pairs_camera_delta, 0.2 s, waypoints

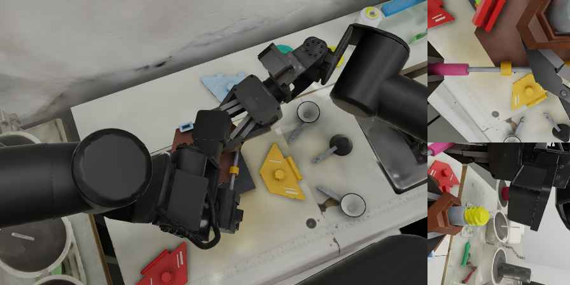R -2 -6 645, -78 62 11, -58 -78 25, 33. L 18 130 627, 26 37 89, 95 7 -31, 14. Camera 799, 0 -35 -94

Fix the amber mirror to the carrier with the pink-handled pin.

R: position x=+0 y=-1 z=+0 grip=-33 | L: position x=-4 y=+17 z=-6 rotation rx=-0.2 ry=+0.0 rz=+0.2 grip=-14
